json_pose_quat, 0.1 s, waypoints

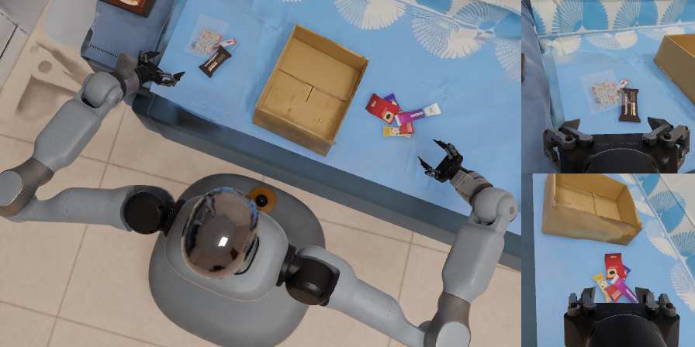R 472 -409 165, 47 55 -69, 88 -25 41, 62. L 449 394 135, 69 -27 -67, -31 -95 7, 102. Camera -54 -100 1737, 17 7 -98, 38 -93 0
{"right": {"position": [0.472, -0.409, 0.165], "rotation": [0.053, -0.685, -0.611, -0.392], "gripper": 0.062}, "left": {"position": [0.449, 0.394, 0.135], "rotation": [0.095, 0.905, -0.127, 0.395], "gripper": 0.102}}

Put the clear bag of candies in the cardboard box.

{"right": {"position": [0.502, -0.414, 0.143], "rotation": [0.034, -0.640, -0.703, -0.307], "gripper": 0.048}, "left": {"position": [0.482, 0.385, 0.120], "rotation": [0.074, 0.941, -0.089, 0.318]}}
